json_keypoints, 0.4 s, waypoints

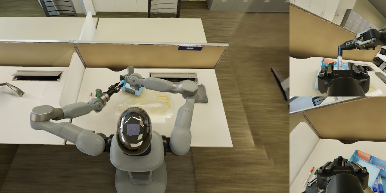R 594 172 253, 58 47 -67, 33 -88 -33, 16. L 553 176 211, 82 -52 -24, -41 -82 40, 48. Camera -167 -44 1301, 48 1 -88, 2 -100 0
{"right": {"points": [523.8, 115.8, 333.5, 587.6, 187.7, 259.4, 599.6, 155.8, 247.5]}, "left": {"points": [455.4, 238.5, 240.7, 539.6, 147.9, 225.1, 567.1, 203.5, 197.8]}}

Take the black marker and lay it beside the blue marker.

{"right": {"points": [522.8, 118.0, 334.7, 589.4, 183.1, 258.3, 596.1, 165.4, 251.7]}, "left": {"points": [455.4, 238.4, 240.9, 539.7, 147.9, 225.3, 567.1, 203.4, 197.9]}}
